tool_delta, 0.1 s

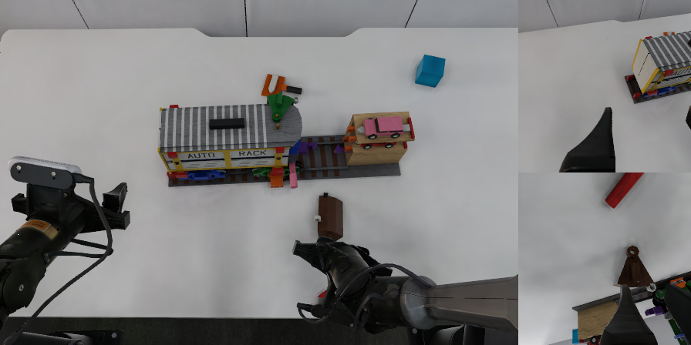R 130 758 164, -2 87 50, -96 -16 24, 39. L -258 611 229, 14 64 75, 99 -1 -17, 77. Camera 845, -1 92 38, 100 1 0

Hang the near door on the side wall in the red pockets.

R503500503500501499499 L500500500500500500501
